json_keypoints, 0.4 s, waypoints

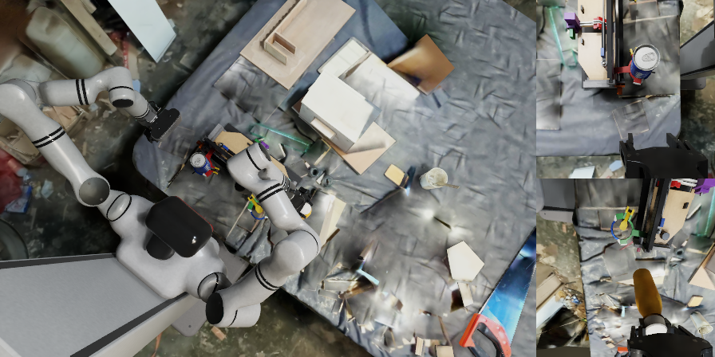R 316 -227 302, 9 -50 -86, 99 16 1, 36. L 238 287 207, 0 -1 -100, -100 0 0, 63. Camera 179 -200 1321, 14 11 -98, 63 -78 0
{"right": {"points": [306.0, -166.9, 405.1, 288.9, -231.2, 301.4, 343.9, -222.1, 301.8]}, "left": {"points": [237.3, 288.0, 327.2, 196.2, 287.2, 207.0, 279.2, 287.4, 207.3]}}

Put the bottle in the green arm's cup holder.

{"right": {"points": [276.4, -102.8, 423.9, 271.0, -164.1, 320.5, 290.9, -162.6, 320.4]}, "left": {"points": [237.2, 287.9, 327.2, 195.7, 287.2, 207.0, 279.9, 287.3, 207.4]}}
